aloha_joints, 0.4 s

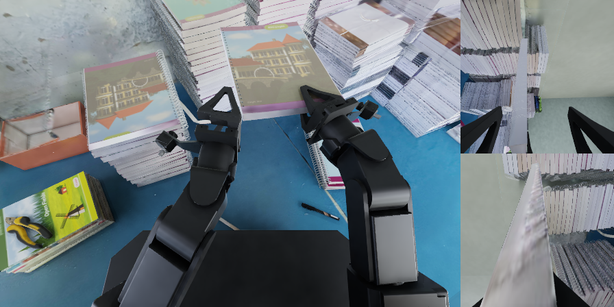R joints 2 4 2 -121 -95 -28 20, 536 -129 474, 91 42 1, 1 1 -100, 19. L joints -7 -1 -33 125 86 25 20, 481 31 496, 98 -17 8, -8 3 100, 74. Torso joints 318. Base. Camera 218 27 784, 49 0 -87, 0 -100 0
[-0.118, -0.012, -0.568, 2.189, 1.493, 0.431, 0.356, 0.74, 0.040, 0.066, 0.039, -2.111, -1.657, -0.490, 0.354, 0.19, 0.318, 0.000, 0.000, 0.000]

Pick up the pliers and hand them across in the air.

[-0.224, -0.098, -0.568, 2.286, 1.477, 0.449, 0.396, 0.75, 0.006, 0.205, -0.060, -2.101, -1.769, -0.558, 0.507, 0.00, 0.318, 0.000, 0.000, 0.000]
